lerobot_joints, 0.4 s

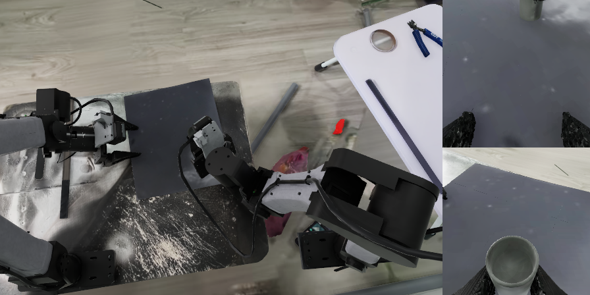R joints 58 109 33 47 20 13, 278 20 38, 73 50 -46, 56 -83 -2, 27. L joints 1 109 44 -17 57 82, 284 170 14, 7 -85 -53, -100 -9 0, 67. Camera 55 2 727, 27 -6 -96, -7 -100 4
{"right_j1.pos": 58.2, "right_j2.pos": 109.3, "right_j3.pos": 33.3, "right_j4.pos": 47.0, "right_j5.pos": 20.3, "right_j6.pos": 13.1, "right_grip.pos": 29, "left_j1.pos": 0.9, "left_j2.pos": 109.4, "left_j3.pos": 43.8, "left_j4.pos": -17.3, "left_j5.pos": 57.4, "left_j6.pos": 81.6, "left_grip.pos": 71}

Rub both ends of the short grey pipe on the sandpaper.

{"right_j1.pos": 65.0, "right_j2.pos": 117.7, "right_j3.pos": 50.1, "right_j4.pos": 31.8, "right_j5.pos": 27.1, "right_j6.pos": 19.1, "right_grip.pos": 0, "left_j1.pos": 0.6, "left_j2.pos": 110.1, "left_j3.pos": 42.3, "left_j4.pos": -17.1, "left_j5.pos": 51.5, "left_j6.pos": 80.3, "left_grip.pos": 72}
